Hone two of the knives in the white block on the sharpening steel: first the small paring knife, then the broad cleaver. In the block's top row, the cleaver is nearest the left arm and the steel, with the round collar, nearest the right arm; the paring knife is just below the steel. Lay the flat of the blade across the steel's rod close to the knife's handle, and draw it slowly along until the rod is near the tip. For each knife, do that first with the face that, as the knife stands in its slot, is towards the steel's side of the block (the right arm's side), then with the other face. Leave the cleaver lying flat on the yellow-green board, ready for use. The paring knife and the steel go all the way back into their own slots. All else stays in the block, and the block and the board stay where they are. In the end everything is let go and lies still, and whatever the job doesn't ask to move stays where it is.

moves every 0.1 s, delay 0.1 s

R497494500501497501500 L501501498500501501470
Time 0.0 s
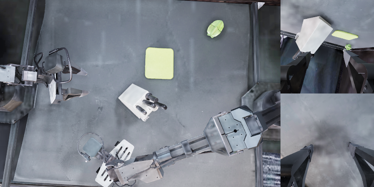C580 R475741241481596518555496584064 L456712298588548497491521597064

R494488499501495502500 L502501495501502503470
R493474499502491504463 L504501491502503506482
R491460500503487505463 L507499488502505507500
R490456500503488506476 L508496489503504505500
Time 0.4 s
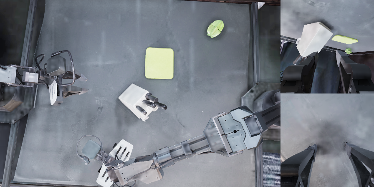C580 R475742241481596519547492588041 L455714297584554496492520598034

R493442502503489507495 L509495489504504506500
R496429503502489508500 L510496488506504509500
R500423503503488508500 L511496487507505510500
R500438502502492507500 L509494490507504506500
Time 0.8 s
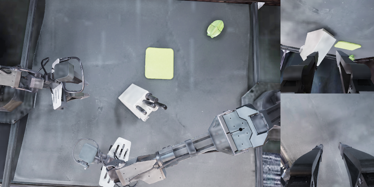C580 R476733242478595521534488593027 L457715293577564495494515599034

R505441503502491506500 L510492493508502505500
R510440504504489504500 L511491494509502506500
R512433506505487505500 L512492492511503508500
R509443503503491505500 L510491494507501505500
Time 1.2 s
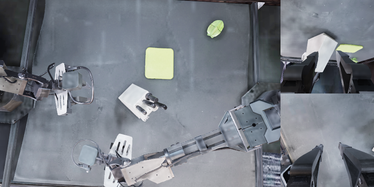C580 R479721244476594523522482596027 L458715291570572500496504600034

R511445505503490505500 L512489495508500504500
R515443508504488504500 L514487496511498505500
R517439509505487505500 L516486495513499505500
R519440511506486504500 L518483493514498504500
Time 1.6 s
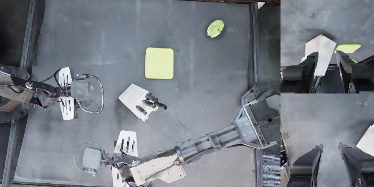C580 R483710247475593525508476597027 L461714289563577509496491600034

R522442513507485504500 L520480495515496503500
R519448512505487504500 L518481495514496501500
R521450514506486504500 L520478493515495499500
R524452517507485502500 L522475491517494497500
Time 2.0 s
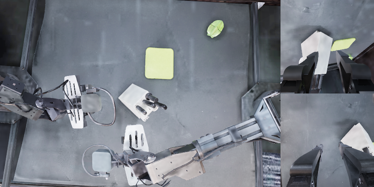C580 R489700250472592528493469595027 L466711287558578524493475597034

R518458513506489503500 L518478492514496497500
R519461514506487503500 L519476490515495495500
R523463518508484502500 L522472487517493493500
R525464521510482501500 L523469480519492490500
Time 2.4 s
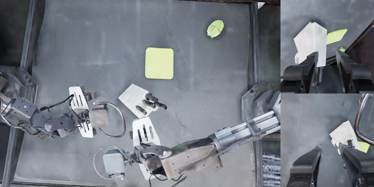C580 R497692255470590531473460588027 L472706283557569544486455588034

R525468523510482501500 L523468476519493488500
R523474522510482501500 L521468472519493486500
R521478522510481500500 L518469470518493484500
R518484523511482500500 L514471466517494483500
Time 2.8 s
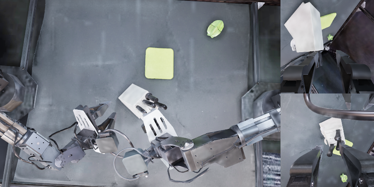C580 R506687261466587535451452572027 L479700274560549563473438574034

R517489523511482500500 L511472464516495482500
R515494524511483500500 L507475461515496480500
R513496522510484500500 L504478462514496480500
R508493516506490501500 L502480473509497485500
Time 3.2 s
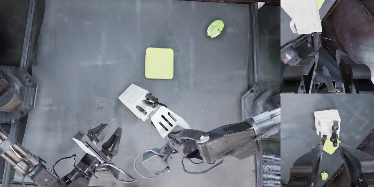C580 R512689267463584539432447550027 L482696261563523574457431558034

R506495514505491501500 L499482477506498486500
R506497513505491501500 L499484480505498486500
R505497513506491501500 L498485480505499487500
R503495511504493502500 L497484483503500489500
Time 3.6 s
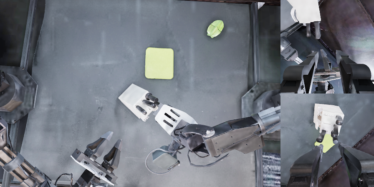C580 R515692271461583540424446536027 L482696253564506577447432550034

R503495510503494502500 L498485487501500491500
R502494509503495502500 L499485492500499493500
R502495508503495502500 L499485494499499493500
R501494507502496502500 L498485495499500494500
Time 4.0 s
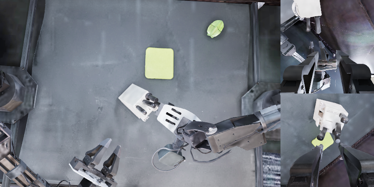C580 R517695273460582541420447527027 L481696249564500577443433547034

R501492506502497502500 L498486494499500494500
R500491505501498503500 L498486493499500493500
R500491505501498503500 L498486493499500493500
R500491505501498503500 L498486493499500493500
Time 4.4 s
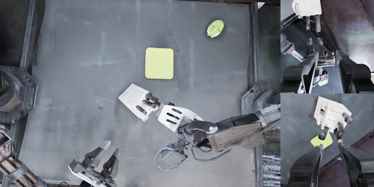C580 R518696274459582541418448522027 L481696248564497577441433546034

R499490505500499503500 L498485494499500494500
R499488504500500504500 L498486496498500495500
R499488503499500504500 L499485497498500495500
R499488502499500504500 L499485499497500495500
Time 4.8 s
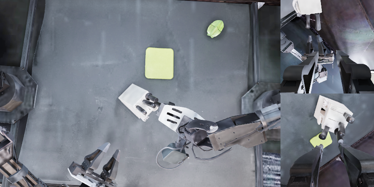C580 R518697275459581541417448520027 L480696246564495577440434545034

R499489502499501503500 L499485499498500495500
R499491502 L499485499497500495500
R499494502 L499487499498500496500
R498494501 L499489499498500497500
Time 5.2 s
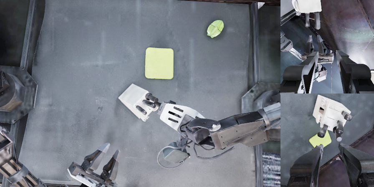C580 R518695275458581541418447521027 L480695246564494577439435545034

R498496500 L499492500
R499498499 L499495500
R499498499 L500498500
R499498499
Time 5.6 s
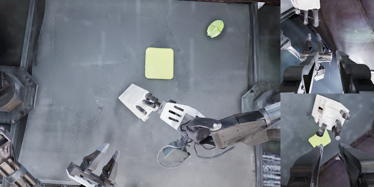C580 R518694275457581541418446521027 L480693246563494577437437546034

hold
hold
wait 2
R494501503500501500500
R488503507500502500500
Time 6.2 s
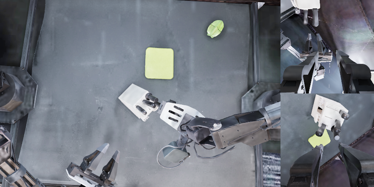C580 R518694275457580541419446521027 L480693246563494577437437546034

R484508512501503500500
R484512514501503499500
R488512511
R492512508
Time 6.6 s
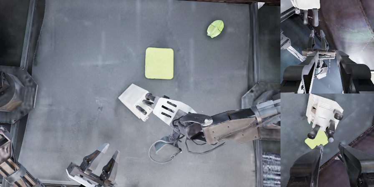C580 R513695279458580542420445524027 L480693246563494577437437546034

R495513505
R497514505
R499515505
R501516506501500497500
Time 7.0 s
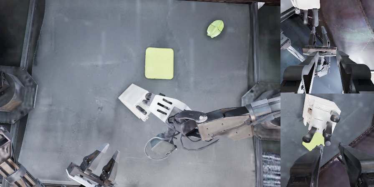C580 R511697281457580542421444524027 L480693246563494577437437546034

R502516506501501497500
R501514505
R500513506500500499500
R501511505
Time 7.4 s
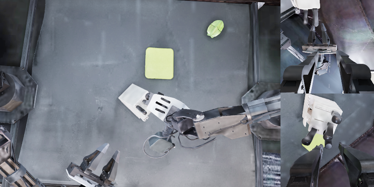C580 R510700282457580543420444524027 L480693246563494577437437546034

R502509504
R503508502
R504508502
R504508502
R504507502
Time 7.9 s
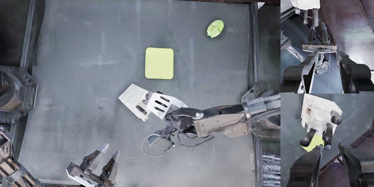C580 R510700282457580542421444524027 L480693246563494577437437546034

R503506502
R501504501
R500503500
R500502500
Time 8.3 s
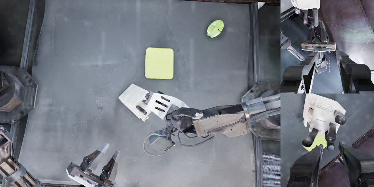C580 R510702283458580542420445524027 L480693246563494577437437546034

hold
hold
R500500500500500500473
R500500500500500500473
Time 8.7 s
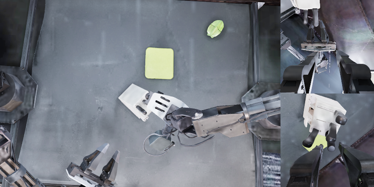C580 R510702283458580543420445524021 L480693246563494577437437546034

R500500500500500500486
R500500500500500500487
R500500500500500500487
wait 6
R503492495500499501490 L503499506
R507485491499498502490 L507499511
R511478489498497503490 L512498519
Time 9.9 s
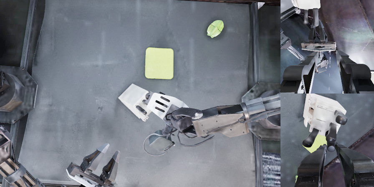C580 R511702283458580543420445524014 L481692246564494577438438547034

R513474487497496503490 L515499525
R513472486498497502490 L516499528
R512470486499498502490 L516499527
R511469485499498502490 L511499521
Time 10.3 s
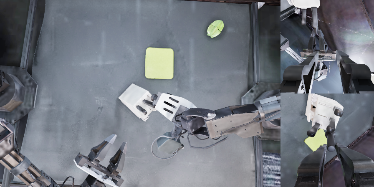C580 R515695280456580541421444524014 L486691253564494577437438547034

R510468485499498502490 L508501515
R511467485 L504501509
R512467485 L501501504
R516463487498501503490 L500502503
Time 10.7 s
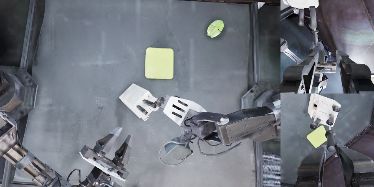C580 R519686276456580540421444524014 L489691257564494577437438547034

R518459490496504503490 L500502503
R513467493497504503490 L500502503
R507476499494508505490 L500502503
R504482505491513508490 L500501503
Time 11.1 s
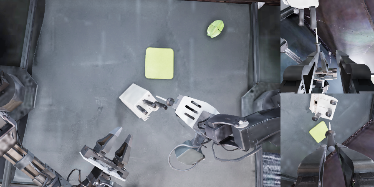C580 R525677274457581540423444530014 L489691257564494577437438547034

R503483508489516509490 L500501502
R501483510489518510490
R499485509489518510490
R497486507489518510490
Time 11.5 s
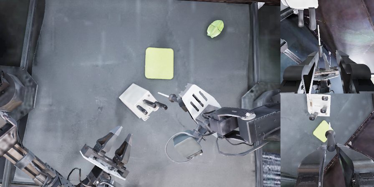C580 R526673277457581540437442551014 L489691258564494577438437547034

R495488505489517510490
R494488504489517510490
R492489502489517510490
R490491501489517510490
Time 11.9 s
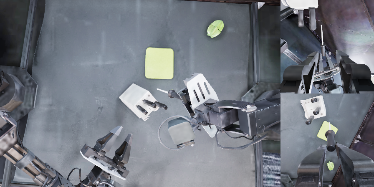C580 R525671280458582539457444571014 L489691258564494577438437547034

R487494498489517510490
R485496497489517509490
R483498495489517509490
R481498493489517509490
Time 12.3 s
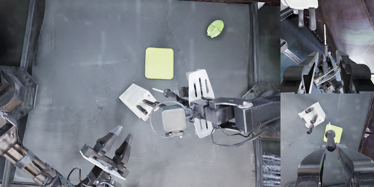C580 R522670281458582538481451585014 L489691258564494577438437547034

R479500491490517509490
R478501490490516509490
R477504488490516509490
R476505486489516509490
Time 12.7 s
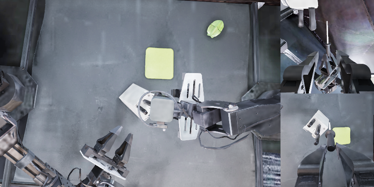C580 R516672279459583537507462592014 L489691258564494577438437547034

R474507483489516509490
R473508481489516509490
R474510478490514509490
R476509477492511508490
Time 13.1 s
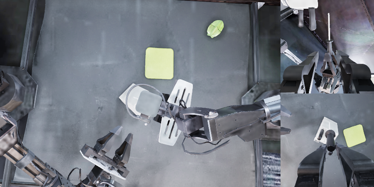C580 R508678276459584536532477592014 L489691258564494577438437547034

R480507479494508507490
R488501486497504505490
R490499488497503504490
R490499488497503504490
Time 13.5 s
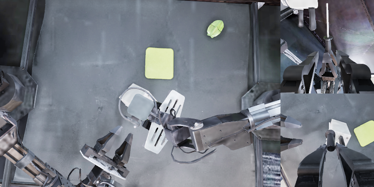C580 R503682271459584535544485589014 L489691258564494577438437547034

R489499487497503504490
R491498488498501504490
R492497489498501504490
R494495491499500503490
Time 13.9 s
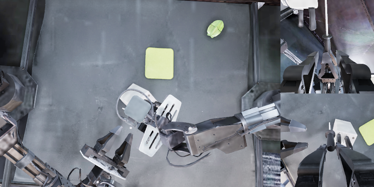C580 R500685269459585534549489586014 L489691258564494577438437547034

R494495492499500503490
R494494492499500503490
R494495491499500503490
R494496491499500503490
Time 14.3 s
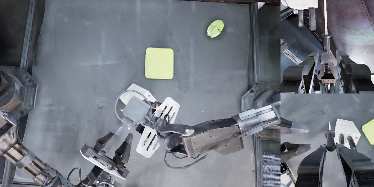C580 R499686268459585534551491585014 L489691258564494577438437547034

R495494492499499503490
R496493493
R496492495
R497492495
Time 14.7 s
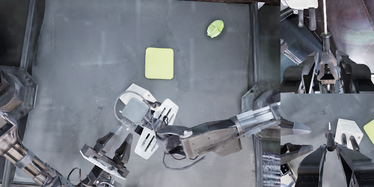C580 R498687268458585533552492585014 L489691258564494577438437547034

R497492494
R498494496
R499496497
R500497500
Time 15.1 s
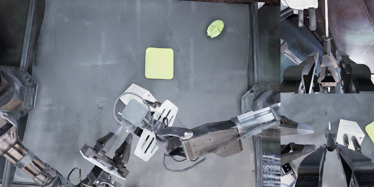C580 R498686266457584533552493585014 L489691258564494577438437547034

R500498500
R500498500
R500498500
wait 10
L504501505
L508502510500500501500
L507502510
L507501512
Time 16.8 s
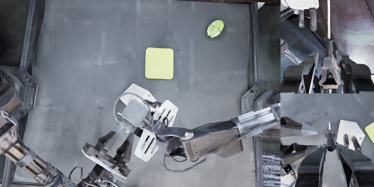C580 R498685266456584533551494585014 L490692259564495577438437547034

L506499510
L506499509
L506498509
L504499507
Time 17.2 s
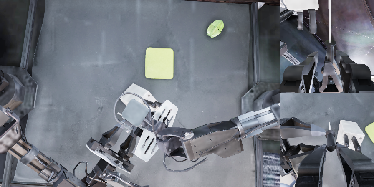C580 R498685266456584533551494585014 L493692262564495577438437547034

L504498507
L504498507
L504498508
L503498506
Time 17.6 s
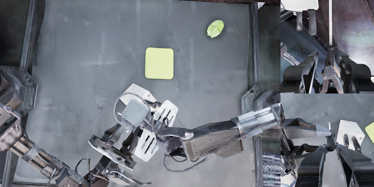C580 R498685266456584533551494585014 L494692264564495577438437547034

L501498504
L500498501
L500498501
L500499501
L501499500500500500467
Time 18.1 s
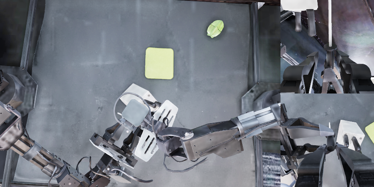C580 R498685266456584533551494585014 L495692265563495577438437547034

L500499500500500500467
L501500500500500500481
R498499501 L501502500500501500487
R498499501 L501502500500501501487
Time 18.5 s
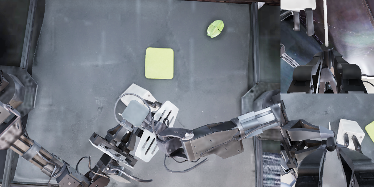C580 R498685266457584532551493585014 L494691266563494577438437546015

R498499502 L501501500500500500487
R498499501
R499499501
hold
R499499501
R499499501
R499499501
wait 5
R499499501
hold
R499499501500500501517
R499499501500500501517
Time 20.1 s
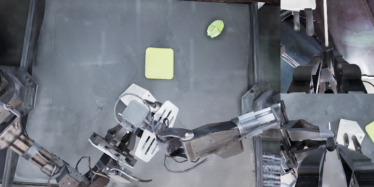C580 R498685266457584532551493586015 L494691266563494577438437546015

R499500501500501500513
R503503501
R503502500
R502503500
